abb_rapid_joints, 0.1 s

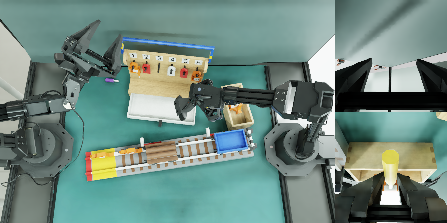R joints -19 19 10 -16 86 -27, 158 -185 93, 11 -53 -84, 98 19 0, 16. L joints 17 -29 40 -49 -51 -68, 214 164 469, 76 -52 39, 1 62 79, 66. Camera -198 26 1035, 33 -2 -94, -1 -100 1
T_ROB_R: MoveAbsJ [-18.8,19.1,10.2,-16.5,86.3,-26.8], vmax, fine, tool0;
T_ROB_R: g_MoveTo 16.0;
T_ROB_L: MoveAbsJ [17.2,-28.7,39.8,-48.6,-51.5,-67.7], vmax, fine, tool0;
T_ROB_L: g_MoveTo 66.1;

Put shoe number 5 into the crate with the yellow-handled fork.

T_ROB_R: MoveAbsJ [-19.5,18.0,13.6,-15.3,80.7,-26.9], vmax, fine, tool0;
T_ROB_R: g_MoveTo 0.0;
T_ROB_L: g_MoveTo 67.1;
